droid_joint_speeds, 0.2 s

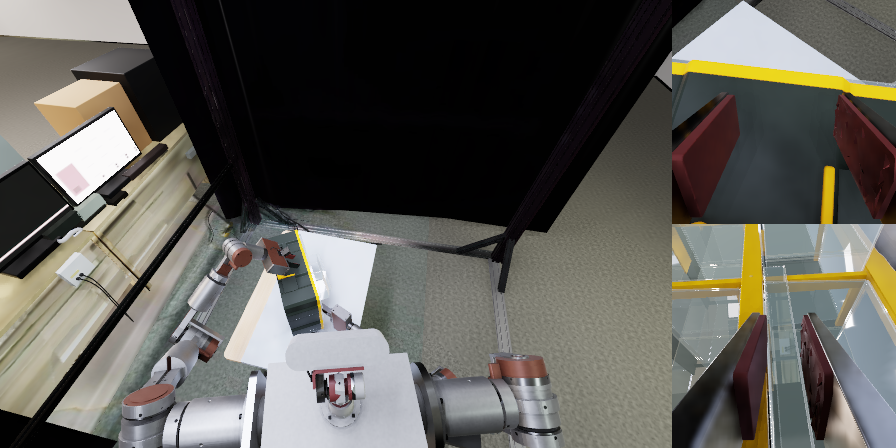R joints 115 -102 -116 -26 147 36 -61, 531 59 96, 68 73 -8, -10 -3 -100, 15. L joints -129 -78 128 -95 -52 78 21, 616 161 363, 26 -63 -74, -92 -38 0, 45. Camera -121 0 1387, 67 -2 -74, -6 -100 -3

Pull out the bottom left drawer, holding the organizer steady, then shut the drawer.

[0.00, 0.00, 0.00, 0.00, 0.00, 0.00, 0.00, 0.88, -0.01, 0.01, -0.01, -0.01, -0.01, 0.01, 0.00, 0.45]
